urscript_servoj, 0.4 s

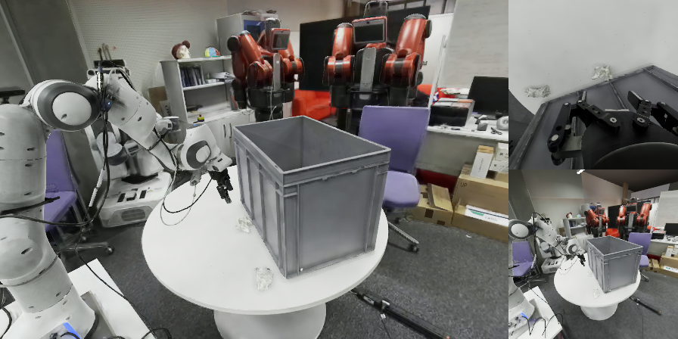R joints -6 18 6 -121 -19 154 63, 645 -6 191, 26 -12 -96, 72 68 11, 87. Camera 57 -757 742, 64 65 -41, 68 -73 -7
servoj([-0.1019, 0.3218, 0.1068, -2.1043, -0.3263, 2.6872, 1.0980])
rq_move(1)

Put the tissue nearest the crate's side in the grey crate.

servoj([-0.0283, 0.4729, 0.0388, -2.0214, -0.3797, 2.7413, 1.2599])
rq_move(0)
